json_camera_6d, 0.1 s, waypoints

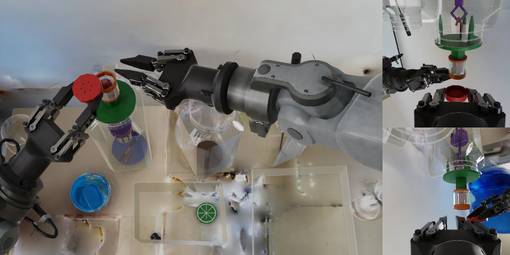R -107 -95 716, -87 -23 44, -41 84 -36, 19. L -158 -57 705, 64 -76 -11, -71 -64 28, 43. Camera 962, 0 -40 -92
{"right": {"position": [-0.107, -0.095, 0.716], "rotation": [0.282, 0.493, 0.823, -0.406, 0.839, -0.364], "gripper": 0.019}, "left": {"position": [-0.158, -0.057, 0.705], "rotation": [0.286, 0.101, 0.953, -0.714, -0.641, 0.282], "gripper": 0.043}}

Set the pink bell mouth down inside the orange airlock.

{"right": {"position": [-0.089, -0.123, 0.707], "rotation": [0.317, 0.509, 0.800, -0.412, 0.834, -0.367], "gripper": 0.020}, "left": {"position": [-0.143, -0.072, 0.716], "rotation": [0.292, 0.089, 0.952, -0.718, -0.637, 0.280], "gripper": 0.030}}
